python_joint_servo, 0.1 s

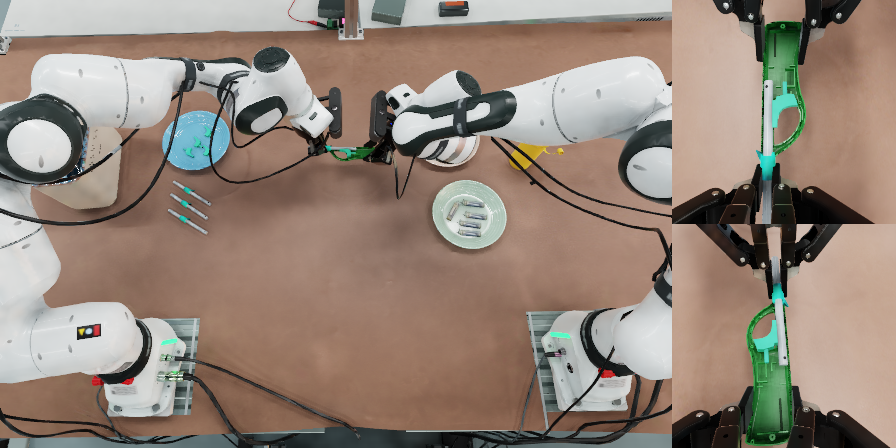R joints 17 37 27 -113 34 167 -80, 498 -34 79, 5 53 -85, 100 -10 0, 38. L joints 10 47 -50 -107 38 141 32, 511 90 86, 0 -24 -97, -100 2 0, 12. Camera -40 44 1050, 33 1 -95, -2 -100 -2
right.servo_j([0.302, 0.644, 0.463, -1.969, 0.587, 2.907, -1.404])
right.gripper.move(0.038)
left.servo_j([0.166, 0.825, -0.878, -1.859, 0.660, 2.466, 0.557])
left.gripper.move(0.012)

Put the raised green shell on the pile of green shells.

right.servo_j([0.305, 0.640, 0.462, -1.976, 0.589, 2.910, -1.401])
right.gripper.move(0.000)
left.servo_j([0.168, 0.826, -0.880, -1.861, 0.659, 2.468, 0.557])
left.gripper.move(0.003)
